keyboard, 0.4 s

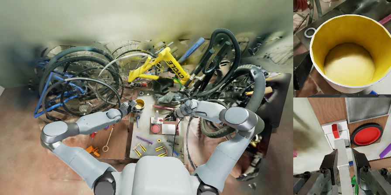R 146 1088 355, -56 83 -2, -15 -12 -98, 22. L -73 1054 473, 54 63 56, 70 4 -71, 94. Camera 1187, -1 89 46, 100 1 0

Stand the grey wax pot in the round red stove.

R> r17 s11 k5 e5 j4 z2 L> d12 f5 s45 k2 e2 l1 x42
